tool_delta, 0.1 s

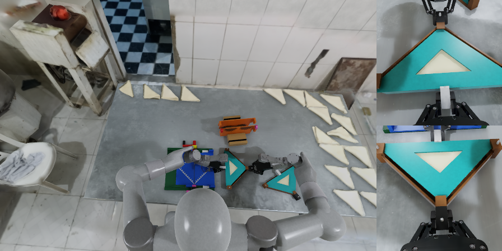R 389 1194 361, -73 68 3, 4 0 100, 18. L 209 1196 369, 74 67 -3, -3 0 -100, 15. Camera 1227, 0 87 49, 100 0 0

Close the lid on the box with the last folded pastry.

R505499504501501499486 L512502504499502501485
